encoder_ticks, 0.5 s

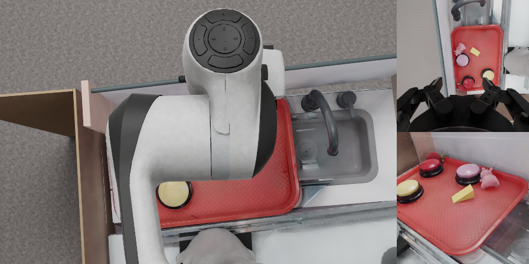R joints -1 -41 0 -153 0 112 44, 328 -5 379, -1 0 -100, -100 0 1, 85. Camera 208 23 1112, 9 1 -100, -4 -100 -1
2036,1585,2052,307,2049,3318,2547,85

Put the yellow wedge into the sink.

2040,1551,1998,220,2045,3380,2407,50
